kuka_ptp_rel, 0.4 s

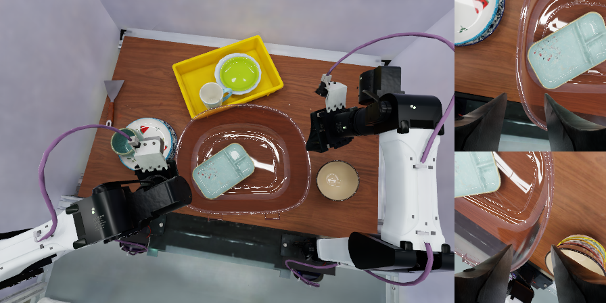R joints 5 102 108 -86 -23 -21, 313 -224 222, 12 40 -91, 49 -82 -30, 44. L joints -60 66 74 -80 -30 -71, 153 153 215, 56 4 -83, 24 -96 12, 43. Camera 134 -12 794, 20 5 -98, 15 -99 -2

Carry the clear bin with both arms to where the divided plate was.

R: PTP_REL {A1 -0.06, A2 0.04, A3 0.21, A4 -0.14, A5 -0.01, A6 -0.06}
R: GRIP(43.6)
L: PTP_REL {A1 0.12, A2 -0.06, A3 -0.04, A4 0.04, A5 0.03, A6 0.13}
L: GRIP(43.6)
